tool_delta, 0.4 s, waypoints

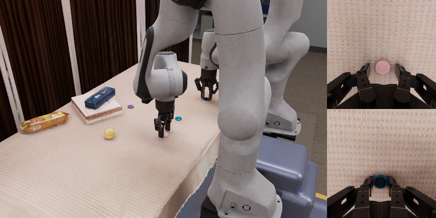R 220 695 1323, 0 100 0, 89 0 -46, 26. L 10 693 1015, 0 100 -1, 46 1 89, 50. Camera 715, 0 50 86, 100 -1 0

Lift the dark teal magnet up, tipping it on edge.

R497498469500497500474 L501499469495500500501
